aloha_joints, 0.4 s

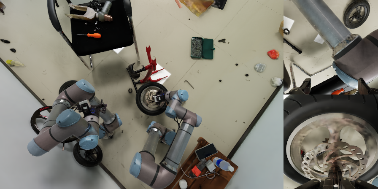R joints 66 -121 126 -83 -56 -107, 323 -138 263, 8 59 -81, -99 17 2, 10. L joints -50 -127 79 8 -78 -139, 221 243 555, 70 31 -64, -5 92 38, 88. Camera 109 -94 1334, 21 6 -98, 8 -100 -4
[-0.879, -2.224, 1.373, 0.133, -1.367, -2.420, 1.00, 1.146, -2.110, 2.197, -1.454, -0.973, -1.868, 0.12]

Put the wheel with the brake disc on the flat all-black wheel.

[-0.515, -2.099, 1.130, 0.187, -1.159, -2.019, 1.00, 1.382, -2.163, 2.077, -1.334, -0.947, -1.785, 0.00]
